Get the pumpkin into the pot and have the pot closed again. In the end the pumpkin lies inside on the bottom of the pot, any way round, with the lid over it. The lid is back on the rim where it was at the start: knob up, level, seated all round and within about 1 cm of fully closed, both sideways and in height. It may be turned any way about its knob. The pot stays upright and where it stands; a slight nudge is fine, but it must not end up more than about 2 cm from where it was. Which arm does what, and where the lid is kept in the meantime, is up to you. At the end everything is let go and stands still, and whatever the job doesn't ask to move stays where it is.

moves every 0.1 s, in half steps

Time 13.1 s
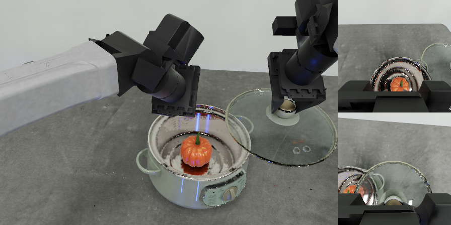C542 R558598362500587549600500500041 L505602364530570564595484473041

R419496493496480498490 L428460544506480496506
R450492501500488500490 L450476531504486498500
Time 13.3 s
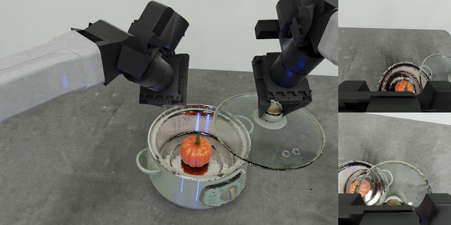C542 R551599360496588547600500507041 L500597367528568568596483478044

R450490509502488500490 L447488527500486498507
R441490511502484500490 L437502526498484502508
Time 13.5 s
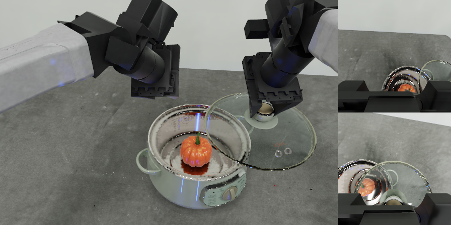C542 R547598360495588547599501511041 L496595370526567569597483481049

R428492510500482498490 L426506528496482502505
R443496511500486498490 L443506523496486502500
